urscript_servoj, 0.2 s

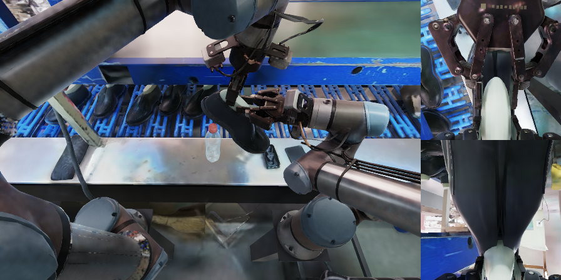R joints -56 -64 -156 26 125 -7, 279 -85 367, 34 92 -18, -94 34 0, 37. L joints -129 -86 -87 -100 98 -109, 290 -55 386, 6 16 -99, -94 33 0, 37. Camera -117 -3 774, 56 1 -83, 1 -100 -1
servoj([-0.9691, -1.1145, -2.7164, 0.4569, 2.1792, -0.1207]) # right
rq_move(148) # right
servoj([-2.2508, -1.5092, -1.5207, -1.7399, 1.7173, -1.9081]) # left
rq_move(147) # left

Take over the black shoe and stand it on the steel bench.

servoj([-0.9689, -1.1153, -2.7168, 0.4590, 2.1799, -0.1207]) # right
rq_move(51) # right
rq_move(254) # left
